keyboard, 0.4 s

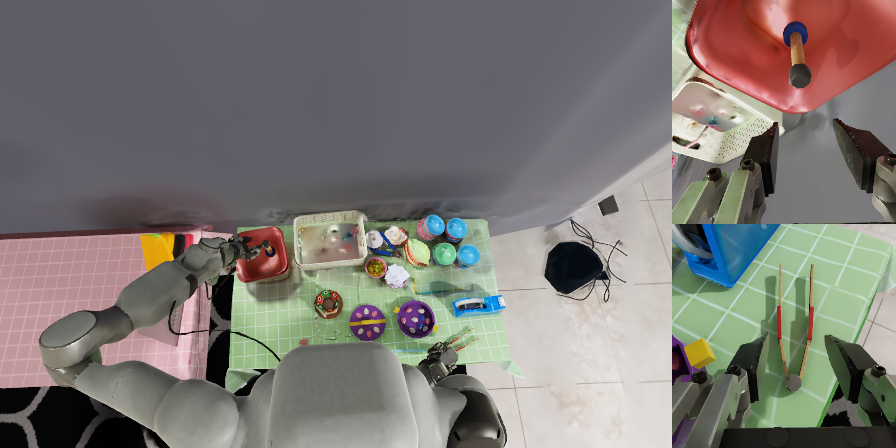R 375 1437 96, 60 70 38, 53 0 -85, 47. L -282 1282 428, 30 83 47, -84 0 53, 41. Camera 1486, -1 93 36, 100 1 0

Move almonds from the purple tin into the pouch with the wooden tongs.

R> d21 f29 w14 e2
